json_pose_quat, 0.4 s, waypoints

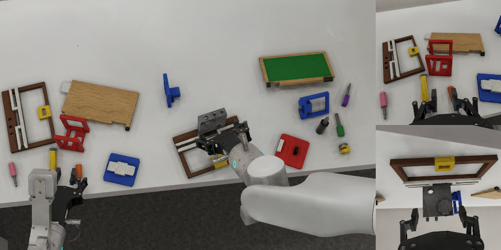R 580 -21 78, 67 17 -72, -25 97 0, 69. L 535 295 45, 89 -13 -45, -15 -99 -1, 24. Camera 193 89 1060, 38 -5 -92, -12 -99 0
{"right": {"position": [0.580, -0.021, 0.078], "rotation": [0.371, -0.115, 0.920, 0.047], "gripper": 0.069}, "left": {"position": [0.535, 0.295, 0.045], "rotation": [0.034, 0.848, -0.068, 0.525], "gripper": 0.024}}

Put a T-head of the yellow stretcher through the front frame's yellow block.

{"right": {"rotation": [0.371, -0.116, 0.920, 0.047]}, "left": {"position": [0.537, 0.327, 0.035], "rotation": [0.015, 0.843, -0.020, 0.537]}}
